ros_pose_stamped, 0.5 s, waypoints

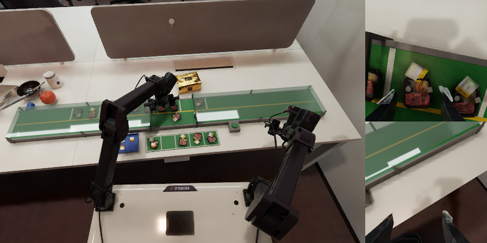R 225 -434 167, 57 -28 -77, -44 -90 0, 57. L 445 81 52, 28 8 -96, 25 -97 0, 56. Camera -166 0 866, 54 -2 -84, -3 -100 1
right_pose: {position: {x: 0.2251, y: -0.4340, z: 0.1670}, orientation: {x: 0.916, y: -0.212, z: 0.331, w: 0.078}}
right_gripper: {position: 0.0568}
left_pose: {position: {x: 0.4449, y: 0.0809, z: 0.0519}, orientation: {x: -0.981, y: -0.125, z: -0.147, w: 0.020}}
left_gripper: {position: 0.0556}

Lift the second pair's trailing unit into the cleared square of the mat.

right_pose: {position: {x: 0.2251, y: -0.4340, z: 0.1670}, orientation: {x: 0.917, y: -0.212, z: 0.330, w: 0.077}}
right_gripper: {position: 0.0577}
left_pose: {position: {x: 0.4456, y: 0.0800, z: 0.0456}, orientation: {x: -0.981, y: -0.122, z: -0.147, w: 0.019}}
left_gripper: {position: 0.0522}
